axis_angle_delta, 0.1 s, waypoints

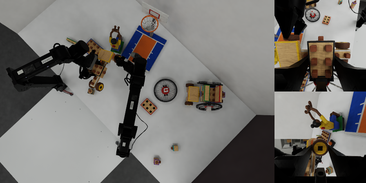R 379 111 183, -4 90 -43, 23 -41 -88, 51. L 248 147 197, 22 -58 -78, -94 -35 0, 63. Camera 244 -179 1233, 8 7 -99, 71 -70 0

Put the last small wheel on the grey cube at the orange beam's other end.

right position: -1.6 1.0 -1.5; rotation: 0.11 0.64 0.76 4.6; gripper: 1.0
left position: 1.1 -1.8 2.3; rotation: -0.50 -0.74 -0.46 8.3; gripper: 2.2
